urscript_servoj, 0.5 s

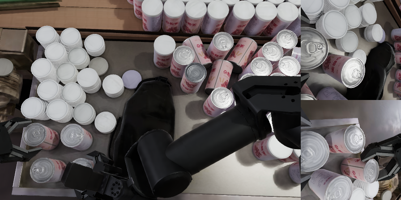R joints -74 -12 114 -125 -90 21 -48, 169 178 94, 18 68 -71, 97 -26 0, 78. L joints 52 46 35 -128 15 22 -58, 260 332 90, 32 -59 -74, -87 -50 2, 79. Camera 164 3 794, 29 1 -96, 4 -100 0
servoj([-1.2923, -0.2181, 1.9956, -2.1798, -1.5624, 0.3658, -0.8439]) # right
rq_move(68) # right
servoj([0.9060, 0.8101, 0.6052, -2.2355, 0.2609, 0.3837, -1.0122]) # left
rq_move(67) # left

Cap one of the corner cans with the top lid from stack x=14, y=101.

servoj([-1.4035, -0.4525, 1.8600, -2.2449, -1.5102, 0.4462, -0.5728]) # right
rq_move(65) # right
servoj([0.3464, 1.0483, 0.3946, -2.5507, 0.6704, 1.5065, -0.5644]) # left
rq_move(66) # left
